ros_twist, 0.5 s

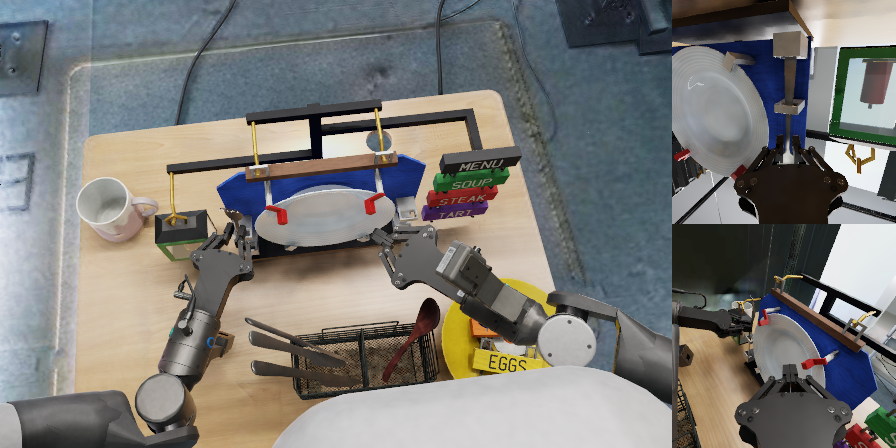R 335 -44 224, 68 71 -17, 73 -63 26, 0. L 396 150 150, 91 -36 -18, 37 93 0, 11. Camera 96 43 912, 36 -5 -93, -13 -99 0

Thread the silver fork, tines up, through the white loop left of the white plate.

right_twist: {linear: {x: 0.000, y: 0.000, z: 0.000}, angular: {x: 0.00, y: 0.00, z: 0.00}}
right_gripper: {position: 0.000}
left_twist: {linear: {x: 0.000, y: 0.000, z: -0.026}, angular: {x: 0.00, y: 0.00, z: 0.00}}
left_gripper: {position: 0.000}
